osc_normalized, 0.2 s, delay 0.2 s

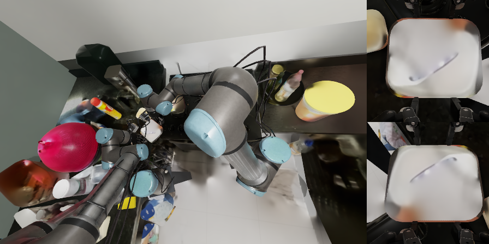R 375 241 151, -14 18 -97, 80 60 0, 53. L 283 362 152, 13 -18 -98, -80 -60 0, 51. Camera -28 -22 954, 40 10 -91, -23 -95 -20

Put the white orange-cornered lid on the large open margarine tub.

[0.090, -0.276, 0.002, -0.002, 0.002, -0.121, -0.20, 0.155, -0.244, 0.001, -0.006, -0.001, -0.122, -0.16]
